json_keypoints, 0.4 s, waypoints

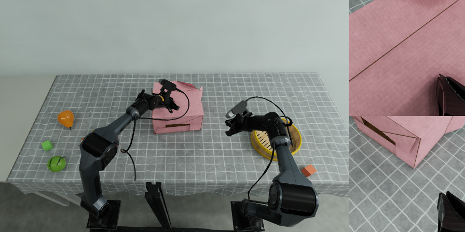R 326 -220 192, 51 47 -72, 67 -74 -1, 0. L 466 25 159, 54 -38 -76, -56 -83 1, 0. Camera -154 -21 939, 57 3 -82, 2 -100 -2
{"right": {"points": [265.7, -277.0, 278.4, 319.7, -212.9, 191.8, 333.1, -227.7, 191.6]}, "left": {"points": [401.3, 70.0, 249.4, 460.0, 16.5, 158.9, 471.2, 33.1, 158.6]}}

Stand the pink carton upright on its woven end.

{"right": {"points": [265.0, -278.4, 282.0, 319.2, -215.5, 194.8, 332.6, -230.3, 194.7]}, "left": {"points": [358.2, 38.9, 261.9, 434.0, 2.1, 175.9, 443.5, 19.3, 179.3]}}
